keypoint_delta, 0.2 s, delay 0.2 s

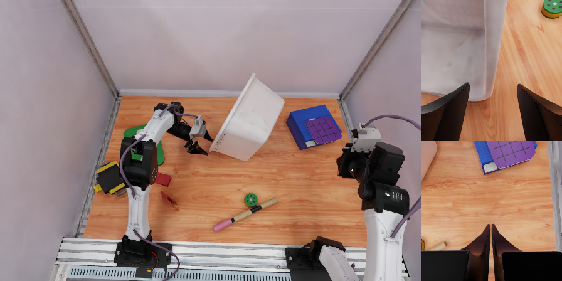R 406 711 342, 5 58 81, 100 0 -6, 0. L -23 860 483, 90 37 -24, -29 9 -95, 60. Camera 970, -1 86 51, 100 1 0

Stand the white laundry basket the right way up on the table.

R500500500500500500500500500 L524505496499501499502496507
